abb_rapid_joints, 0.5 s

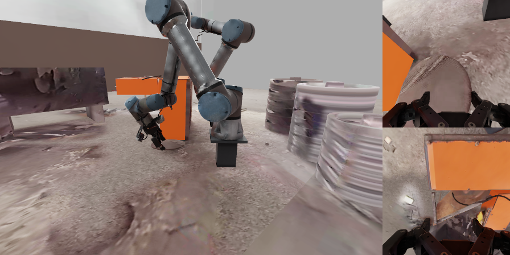R joints 44 -127 111 -94 -70 -42, 371 -384 562, 47 1 -88, 0 100 1, 88. L joints 65 -57 131 -146 -115 -26, 335 183 32, -43 -27 -86, -15 96 -22, 88. Camera 128 1172 453, 5 -95 -30, -100 -5 0
T_ROB_R: MoveAbsJ [43.9,-126.5,110.5,-93.6,-70.0,-42.0], vmax, fine, tool0;
T_ROB_R: g_MoveTo 87.6;
T_ROB_L: MoveAbsJ [64.7,-56.5,131.1,-146.3,-115.3,-26.0], vmax, fine, tool0;
T_ROB_L: g_MoveTo 87.6;

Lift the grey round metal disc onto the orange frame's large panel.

T_ROB_L: MoveAbsJ [66.9,-56.3,129.9,-143.1,-119.3,-19.7], vmax, fine, tool0;
